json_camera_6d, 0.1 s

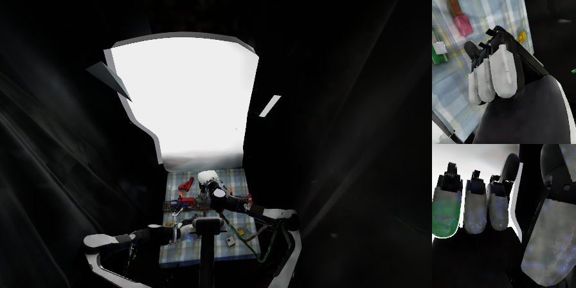R -79 242 1124, -76 45 47, 5 76 -65, 30, tips 53 106 65, 60 52 70, 27 85 -6, 44 78 -15, 57 75 -29. L -121 413 1147, 8 33 94, 99 12 -13, 54, tips 36 -112 74, 41 -35 82, 19 -77 4, 34 -75 -9, 48 -74 -22. Camera 1183, -3 -64 -77
{"right": {"position": [-0.079, 0.242, 1.124], "rotation": [0.650, 0.468, 0.598, 0.053, 0.758, -0.650], "gripper": 0.030, "thumb": [0.053, 0.106, 0.065], "index": [0.060, 0.052, 0.070], "middle": [0.027, 0.085, -0.006], "ring": [0.044, 0.078, -0.015], "little": [0.057, 0.075, -0.029]}, "left": {"position": [-0.121, 0.413, 1.147], "rotation": [0.150, -0.937, 0.316, 0.985, 0.115, -0.125], "gripper": 0.054, "thumb": [0.036, -0.112, 0.074], "index": [0.041, -0.035, 0.082], "middle": [0.019, -0.077, 0.004], "ring": [0.034, -0.075, -0.009], "little": [0.048, -0.074, -0.022]}}

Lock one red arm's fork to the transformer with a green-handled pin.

{"right": {"position": [-0.079, 0.242, 1.124], "rotation": [0.650, 0.467, 0.600, 0.053, 0.759, -0.649], "gripper": 0.036, "thumb": [0.053, 0.106, 0.065], "index": [0.060, 0.052, 0.070], "middle": [0.027, 0.085, -0.006], "ring": [0.044, 0.078, -0.015], "little": [0.057, 0.075, -0.029]}, "left": {"position": [-0.121, 0.421, 1.157], "rotation": [0.148, -0.937, 0.316, 0.986, 0.114, -0.124], "gripper": 0.033, "thumb": [0.037, -0.104, 0.073], "index": [0.041, -0.042, 0.080], "middle": [0.019, -0.077, 0.004], "ring": [0.034, -0.075, -0.009], "little": [0.048, -0.074, -0.022]}}
